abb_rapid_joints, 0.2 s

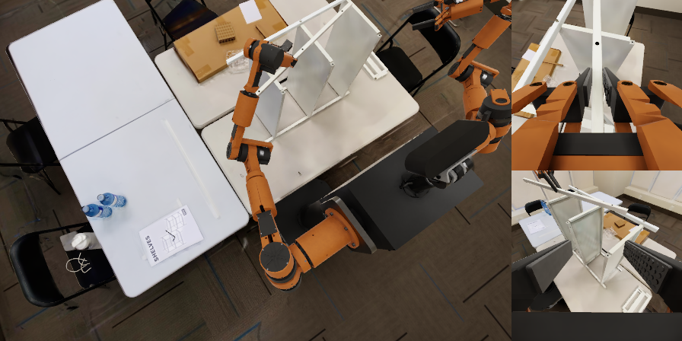R joints 147 -40 -60 -82 81 130 -35, 442 -529 632, 56 60 -57, 73 -68 0, 70. L joints -150 -108 127 -79 -45 92 13, 575 -84 579, 16 -65 -75, -97 -25 2, 15. Camera 106 378 1400, 21 -13 -97, -54 -84 0
T_ROB_R: MoveAbsJ [146.7,-39.6,-59.7,-82.4,81.1,129.6,-35.1], vmax, fine, tool0;
T_ROB_R: g_MoveTo 69.9;
T_ROB_L: MoveAbsJ [-150.0,-107.7,126.9,-78.7,-45.4,92.1,12.9], vmax, fine, tool0;
T_ROB_L: g_MoveTo 15.4;

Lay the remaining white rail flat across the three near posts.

T_ROB_R: g_MoveTo 71.7;
T_ROB_L: MoveAbsJ [-150.8,-110.5,131.0,-73.4,-49.3,87.2,16.5], vmax, fine, tool0;
T_ROB_L: g_MoveTo 0.0;
